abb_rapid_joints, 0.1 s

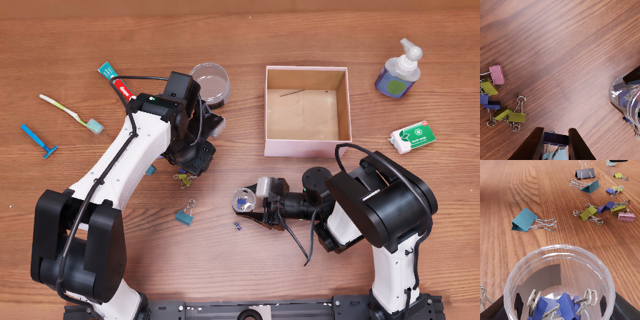R joints 29 121 20 74 -48 -20, 235 21 31, 17 94 -30, 98 -18 -1, 50. L joints -17 103 74 -59 13 16, 303 114 95, -3 -24 -97, -55 -80 22, 17. Camera 25 32 908, 33 0 -94, -3 -100 -1
T_ROB_R: MoveAbsJ [29.2,121.0,20.3,74.2,-48.2,-19.7], vmax, fine, tool0;
T_ROB_R: g_MoveTo 50.1;
T_ROB_L: MoveAbsJ [-17.2,102.6,73.6,-58.8,13.4,16.3], vmax, fine, tool0;
T_ROB_L: g_MoveTo 16.8;

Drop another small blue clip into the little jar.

T_ROB_R: g_MoveTo 44.5;
T_ROB_L: MoveAbsJ [-25.3,97.0,64.5,-53.0,20.7,-5.2], vmax, fine, tool0;
T_ROB_L: g_MoveTo 11.0;
